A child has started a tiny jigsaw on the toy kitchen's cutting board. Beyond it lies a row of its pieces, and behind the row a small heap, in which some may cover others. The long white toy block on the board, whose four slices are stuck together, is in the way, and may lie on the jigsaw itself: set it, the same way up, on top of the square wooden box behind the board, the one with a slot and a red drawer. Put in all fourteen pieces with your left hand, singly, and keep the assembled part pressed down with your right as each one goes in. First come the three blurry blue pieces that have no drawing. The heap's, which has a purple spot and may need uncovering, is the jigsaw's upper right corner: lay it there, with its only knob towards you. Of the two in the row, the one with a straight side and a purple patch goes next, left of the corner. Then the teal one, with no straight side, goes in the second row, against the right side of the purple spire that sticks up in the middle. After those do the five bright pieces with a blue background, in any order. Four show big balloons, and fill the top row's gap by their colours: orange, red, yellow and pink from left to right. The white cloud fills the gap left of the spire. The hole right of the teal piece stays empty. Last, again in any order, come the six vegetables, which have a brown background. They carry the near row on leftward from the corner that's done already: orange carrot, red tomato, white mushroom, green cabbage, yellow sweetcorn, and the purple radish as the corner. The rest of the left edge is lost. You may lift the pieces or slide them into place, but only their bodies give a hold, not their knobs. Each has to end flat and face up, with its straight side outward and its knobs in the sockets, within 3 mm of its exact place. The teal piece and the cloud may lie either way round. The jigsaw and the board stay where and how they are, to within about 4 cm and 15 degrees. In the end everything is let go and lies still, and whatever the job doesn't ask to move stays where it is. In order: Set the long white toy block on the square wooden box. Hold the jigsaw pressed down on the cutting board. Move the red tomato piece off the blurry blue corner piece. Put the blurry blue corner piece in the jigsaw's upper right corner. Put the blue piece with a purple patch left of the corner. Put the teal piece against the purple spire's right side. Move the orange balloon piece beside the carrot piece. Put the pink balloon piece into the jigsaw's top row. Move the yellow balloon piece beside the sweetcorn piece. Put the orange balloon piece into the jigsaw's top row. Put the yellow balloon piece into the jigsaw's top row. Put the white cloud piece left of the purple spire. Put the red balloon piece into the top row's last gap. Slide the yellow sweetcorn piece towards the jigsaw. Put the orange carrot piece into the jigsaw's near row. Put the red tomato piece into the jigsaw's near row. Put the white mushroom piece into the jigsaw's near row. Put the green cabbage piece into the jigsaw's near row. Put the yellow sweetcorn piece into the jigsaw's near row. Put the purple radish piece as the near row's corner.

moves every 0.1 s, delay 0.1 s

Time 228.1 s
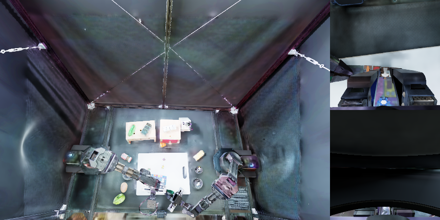C564 R502810257426539555441501420000 L493810253502599483600496494017

R502504501 L502499500
R502504501
R503504502
R502504501
R502504501
R503505501 L502495499
R502504501 L504492499499500498500
R502504501 L503488502499500497500
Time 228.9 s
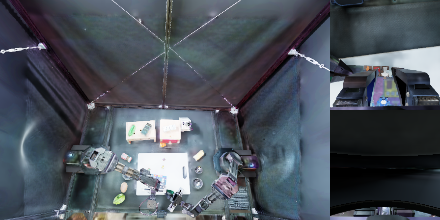C564 R502810257426539555441501420000 L493809253502599483600496494021

R502504501 L503483506498500496500
R502504501 L499482522498498495500
R503504502 L495487538499496496500
R503504502 L492491557500494496500
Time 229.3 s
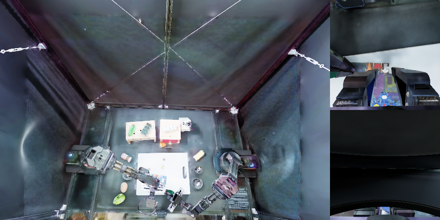C564 R502810257426539555441501420000 L493806257506598482599492494021

R502504501 L489494566500493497500
R502504501 L488496563500493498500
R503504502 L486499557500494499500
R503504502 L485505539500496501500
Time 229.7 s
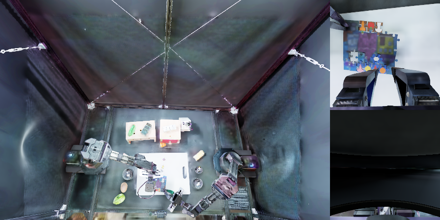C564 R502810257426539555441501420000 L491805276510598482599490499021

R502504501 L484509524500497503500
R502504501 L486510511500499503500
R502504501 L488508506500499503500
R503504502 L491506504
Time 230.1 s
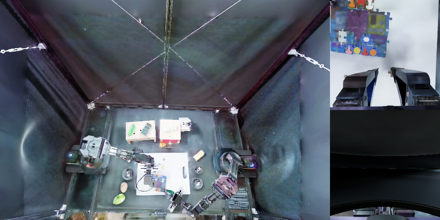C564 R502810257426539555441501420000 L487807284509598482600492502021

R503504502 L492505504501499503500
R502504501 L494504504
R502504501 L494503505
R503505501 L495503503
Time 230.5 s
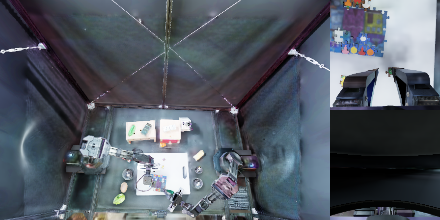C564 R502810257426539555441501420000 L486808284508598483600492501021

R502504501 L495504503
R502504501 L495504503
R503504502 L495504504
R502504501 L495504503
R502504501 L497502503
R503504502 L498501502
